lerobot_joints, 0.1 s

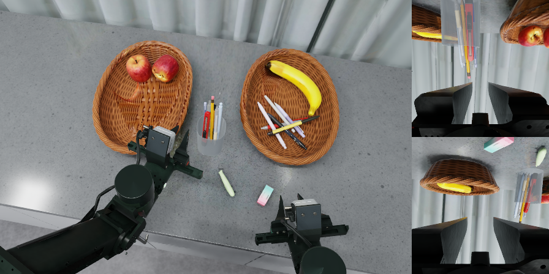R joints 31 45 11 13 19 4, 273 -145 135, 92 19 -35, -23 97 -6, 35. L joints -24 88 25 54 -7 -3, 385 100 157, 94 -30 -14, 29 96 -5, 24. Camera 93 10 775, 42 5 -90, 14 -99 1
{"right_j1.pos": 31.2, "right_j2.pos": 45.2, "right_j3.pos": 11.0, "right_j4.pos": 13.0, "right_j5.pos": 19.0, "right_j6.pos": 3.7, "right_grip.pos": 42, "left_j1.pos": -24.3, "left_j2.pos": 88.1, "left_j3.pos": 25.0, "left_j4.pos": 54.4, "left_j5.pos": -7.1, "left_j6.pos": -2.8, "left_grip.pos": 29}

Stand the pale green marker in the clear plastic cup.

{"right_j1.pos": 34.5, "right_j2.pos": 56.5, "right_j3.pos": 16.5, "right_j4.pos": 14.7, "right_j5.pos": 17.8, "right_j6.pos": 5.0, "right_grip.pos": 41, "left_j1.pos": -20.9, "left_j2.pos": 80.5, "left_j3.pos": 20.0, "left_j4.pos": 50.8, "left_j5.pos": -6.6, "left_j6.pos": -2.3, "left_grip.pos": 30}
